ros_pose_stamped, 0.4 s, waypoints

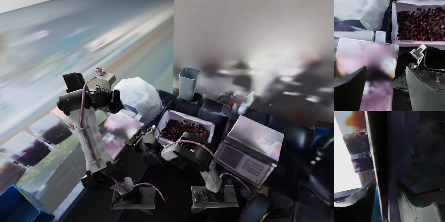R 256 264 376, 52 82 -23, -12 -19 -97, 32. L 319 262 642, 74 -36 -57, -43 -91 1, 58. Camera -126 17 1119, 64 1 -77, -1 -100 -3
right_pose: {position: {x: 0.2559, y: 0.2638, z: 0.3756}, orientation: {x: -0.752, y: 0.219, z: -0.172, w: 0.597}}
right_gripper: {position: 0.0315}
left_pose: {position: {x: 0.3193, y: 0.2618, z: 0.6425}, orientation: {x: 0.867, y: -0.190, z: 0.449, w: 0.107}}
left_gripper: {position: 0.0583}

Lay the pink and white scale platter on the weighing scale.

right_pose: {position: {x: 0.2659, y: 0.2790, z: 0.3750}, orientation: {x: -0.752, y: 0.213, z: -0.172, w: 0.600}}
right_gripper: {position: 0.0323}
left_pose: {position: {x: 0.3194, y: 0.2616, z: 0.6426}, orientation: {x: 0.866, y: -0.190, z: 0.449, w: 0.107}}
left_gripper: {position: 0.0581}
